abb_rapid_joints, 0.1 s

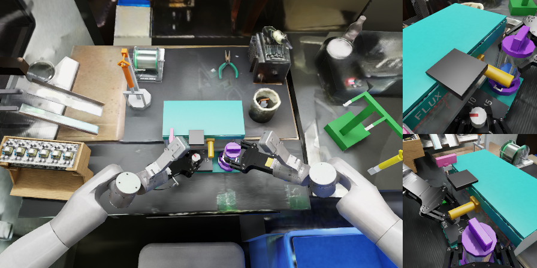R joints 27 63 -56 -100 50 2 24, 433 -129 98, 46 78 -42, 86 -50 0, 46. L joints -26 39 57 -102 -41 25 -5, 437 -17 49, 50 -71 -50, -81 -58 0, 26. Camera 150 -1 865, 41 -4 -91, -3 -100 3
T_ROB_R: MoveAbsJ [27.0,62.6,-56.5,-99.9,49.7,2.2,24.1], vmax, fine, tool0;
T_ROB_R: g_MoveTo 46.1;
T_ROB_L: MoveAbsJ [-26.2,39.3,56.5,-102.2,-41.1,25.4,-4.8], vmax, fine, tool0;
T_ROB_L: g_MoveTo 26.0;

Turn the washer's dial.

T_ROB_R: g_MoveTo 35.5;
T_ROB_L: MoveAbsJ [-29.7,40.1,58.1,-99.3,-40.0,23.9,-12.1], vmax, fine, tool0;
T_ROB_L: g_MoveTo 15.7;
